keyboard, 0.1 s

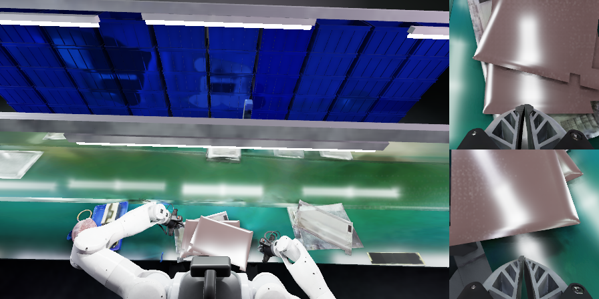R 233 1167 315, -40 88 24, 45 -3 89, 0. L -227 1163 437, 46 88 5, -4 7 -100, 0. Camera 1259, 2 73 68, 100 -3 0

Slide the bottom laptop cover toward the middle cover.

R> a3 f4 s1 q1 L> d4 f4 e1
